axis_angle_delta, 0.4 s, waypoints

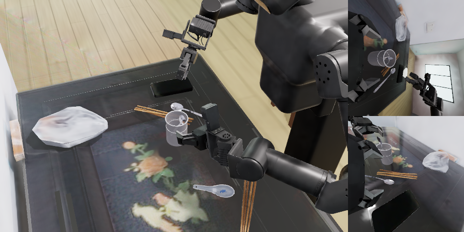R 241 -303 124, 51 36 -78, -40 -70 -59, 90. L 307 -46 127, 22 -93 -31, -97 -23 0, 107. Camera 666 810 1033, -25 -69 -68, -94 34 0

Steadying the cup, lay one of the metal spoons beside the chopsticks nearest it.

right position: -0.6 -0.3 1.0; rotation: -0.50 0.70 0.51 0.2; gripper: 9.0
left position: 0.0 0.0 0.0; gripper: 10.6
